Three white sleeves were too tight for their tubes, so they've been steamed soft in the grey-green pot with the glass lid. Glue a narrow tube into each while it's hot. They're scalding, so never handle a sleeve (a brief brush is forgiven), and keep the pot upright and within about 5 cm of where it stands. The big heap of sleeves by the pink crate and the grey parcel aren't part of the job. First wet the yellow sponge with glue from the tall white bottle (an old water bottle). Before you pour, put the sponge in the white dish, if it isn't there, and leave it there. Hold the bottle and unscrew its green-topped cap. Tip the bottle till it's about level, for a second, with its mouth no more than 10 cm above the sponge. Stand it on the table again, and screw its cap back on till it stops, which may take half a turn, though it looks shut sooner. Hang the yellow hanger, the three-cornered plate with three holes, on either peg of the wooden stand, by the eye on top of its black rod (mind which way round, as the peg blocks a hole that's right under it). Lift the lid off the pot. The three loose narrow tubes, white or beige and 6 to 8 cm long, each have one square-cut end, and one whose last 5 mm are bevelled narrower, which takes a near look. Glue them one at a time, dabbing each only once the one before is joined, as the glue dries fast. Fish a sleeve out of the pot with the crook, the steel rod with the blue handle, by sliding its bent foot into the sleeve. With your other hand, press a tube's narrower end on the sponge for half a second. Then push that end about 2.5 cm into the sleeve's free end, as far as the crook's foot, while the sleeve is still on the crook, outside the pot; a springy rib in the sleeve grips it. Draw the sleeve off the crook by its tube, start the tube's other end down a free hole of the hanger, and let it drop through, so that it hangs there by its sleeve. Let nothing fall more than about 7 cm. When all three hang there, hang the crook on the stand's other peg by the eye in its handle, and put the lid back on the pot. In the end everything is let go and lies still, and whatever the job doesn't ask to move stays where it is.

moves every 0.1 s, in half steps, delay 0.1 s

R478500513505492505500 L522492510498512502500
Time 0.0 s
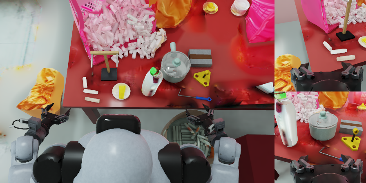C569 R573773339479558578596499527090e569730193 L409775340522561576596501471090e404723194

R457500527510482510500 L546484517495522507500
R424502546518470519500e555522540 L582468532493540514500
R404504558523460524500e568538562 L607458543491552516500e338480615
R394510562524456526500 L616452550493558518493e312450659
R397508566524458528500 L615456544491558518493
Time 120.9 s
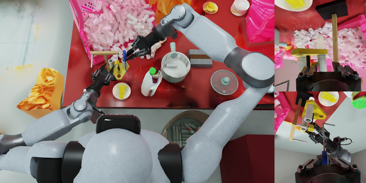C569 R487723375424556468543506410014e597663328 L469762390536526590407502536041e366731274

L488490472
L484486462
L486486462
L489490467
L491492477
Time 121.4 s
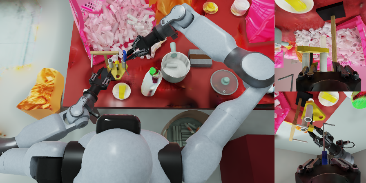C569 R487723375424556468543506410014e597663328 L466759383536527590407502536041e362725271

L495494485
L496498493
hold
hold
hold
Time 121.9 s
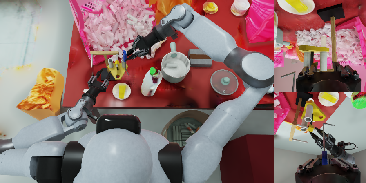C569 R487723375424556468543506410014e598663326 L465758380536527590407502536041e360721269

hold
R510504508502514498490 L493498485498500502500
R517506515505526497490 L486496472497502505500
R533510522507542494490 L481512475480510520500
R538516525509552494490 L477532486463518538500
R544518524511556494490 L473522497462522544500
R542518518511556494490 L471520500464522544500
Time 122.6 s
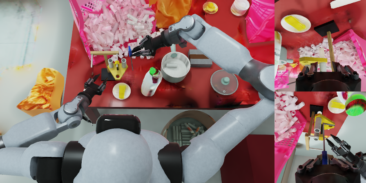C569 R494726384421561501508512401014e609663314 L460765375536551578411492545041e356711271

R544518517509556494490 L464528493470528543500
R544520517509556494490e544534438 L459534488474534542500
R551522520509556494490e536538448 L442548475480542541500
R553522518509554494490 L434552467485548538500
R563528520511554494490 L429558463483548538500
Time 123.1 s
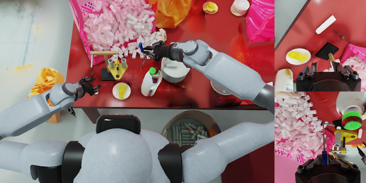C569 R509731393438563547457522413014e621668298 L451775369532580551438477575041e354701280

R569532519511556494490 L440552467483550536500
R581538518509558494490 L452536485479548539500
R588540519509556494490 L465528499475544540500
R594544522509556494490 L473514518472544544500e554394656
R596548521509556494490 L469510527470544551500e580384673
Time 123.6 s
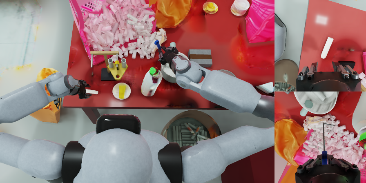C569 R531739402476558578420534450014e623674296 L442785361522595524481480596041e357687292

R596550521507556494490 L467502537475540548500e595394654
R599548523507558494490e477542556 L475500538481530539500
R588542523507552494490e474544554 L484504522485520526500
R571538520507544496490 L493502516489514518500
R552524516505530497490 L494500509496506509500e543454530
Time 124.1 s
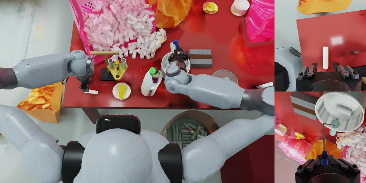C569 R556749408520552583409541497014e618681307 L437787366494600501513499599041e375668322

R537518511504520497490 L497500505e532454516
R520506508502510500490 L491498504
R505504503 L494500501
hold
hold
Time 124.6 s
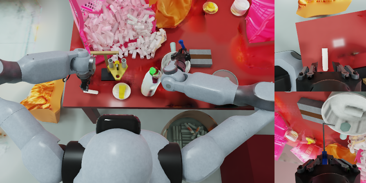C569 R563752410531550581410542509014e615685312 L436787367491600501515501599041e381662326

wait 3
R500516500 L498512500
R498534500 L496524501
R500562500 L492546500500498498500
R500580500500496498490 L490560500e518510519
R502576498 L489562498e523508522
R503564495 L487554498
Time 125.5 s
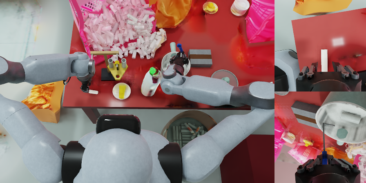C569 R562763410530549582409541508014e613688314 L436796368493600501514500599041e382665328

R502544500 L492544500
R502538498 L495536497
R492520500500500508490 L498518498498500500460e517494511
R482510500499500515490 L500506498498500498460e518482509
R478500502502500518490 L496498503500500500470
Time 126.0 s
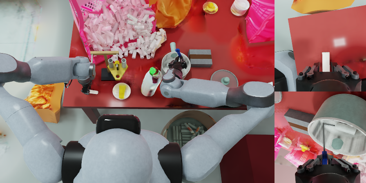C569 R561772410528551582408539508014e612692316 L435804368493600500514501599023e385667331

R476500501502500518490 L495500503502500502485
R482502500501500516490 L498500500500500500485
R482500500500500512490 L500500498500500500485e516484507
R492502500499500506490 Le516484507
R494500499
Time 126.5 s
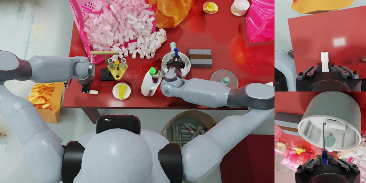C569 R557772411521553582404526508014e613692314 L434804368493600500514501599016e387664332

hold
L501502496
hold
hold
hold
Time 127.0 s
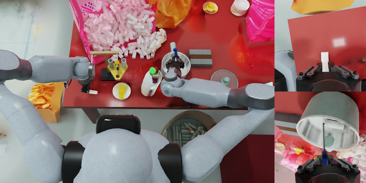C569 R556772410521553582404526508014e613692314 L434804368493600500514501599016e388663332

hold
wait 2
R510488500502500510490 L500480500
R518476498502500520490 L500460500
R526464499502500522490 L530452478487488488490
R523458501503500524490 L556454454475478479490e493478485
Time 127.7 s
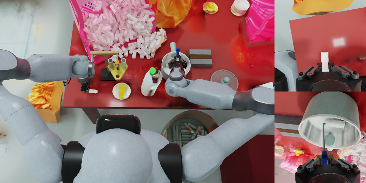C569 R559770410516555582402517508014e617691308 L435799367494600498513502599016e387661331

R520440498502500520490 L581476438469468468490e491504494
R519422494503500514490 L590496433464464464490
R513410493504500511490 L590508422460462463490
R513412491502500512490 L593504428458460464490
R489418494506486507490 L590492439456460466490
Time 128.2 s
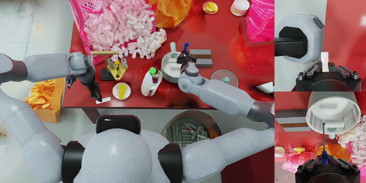C569 R564754408508556583400502509014e625686293 L458795348528591471489533594016e383666329

R466422495511472504490e518500437 L583484448457460468490
R445448493512462500490e514508448 L577474460457458470490
R436470495514458497490 L574468464455458470490
R431484492511456496490 L570460473454460473490e493538495
R435484491511458496490 L565458481452460475490e495534497
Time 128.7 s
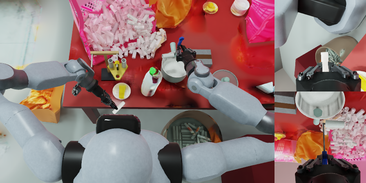C569 R551740407482547586402501479014e628685281 L480787336565562457474572564016e378680327

R439484490511458496490 L557460488452460477490
R441482490509456496490 L551462492450460477490
R445478489508456498490 L544460503450460477490
R447476490508458498490 L537462511449462480490
R449474488508458498490 L528464519449462480490
